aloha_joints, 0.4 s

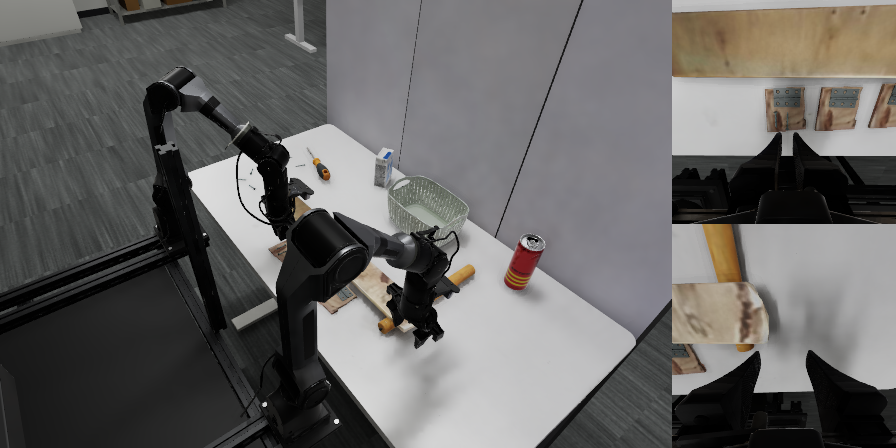R joints 0 92 -48 -1 50 0, 259 -307 72, -1 0 -100, -1 -100 0, 56. L joints -48 95 -51 2 49 -47, 189 99 76, 0 -1 -100, 2 -100 1, 13. Camera -171 -643 840, 43 61 -67, 82 -58 1
[-0.839, 1.657, -0.896, 0.029, 0.853, -0.816, 0.13, -0.006, 1.605, -0.834, -0.011, 0.871, 0.002, 0.56]

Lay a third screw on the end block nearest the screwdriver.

[-0.561, 1.742, -1.007, 0.024, 0.881, -0.584, 0.12, -0.006, 1.605, -0.834, -0.011, 0.871, 0.002, 0.56]
